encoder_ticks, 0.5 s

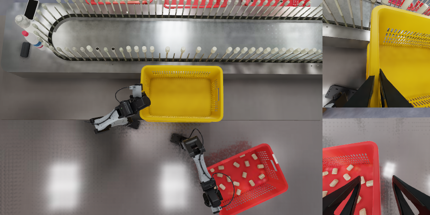R joints -139 84 64 -22 -7 7, -302 -530 199, -47 -58 -67, -66 73 -18, 68. L joints -46 62 91 -86 -30 -61, 198 149 349, 69 1 -72, 29 -92 27, 9. Camera -1 -17 1532, 13 2 -99, 33 -94 2
472,3004,2772,1801,1964,2132,68,1521,2755,3087,1064,1704,1356,9

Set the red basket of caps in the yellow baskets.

493,3027,2683,1907,1982,2143,68,1500,2675,2810,1218,1685,1333,0
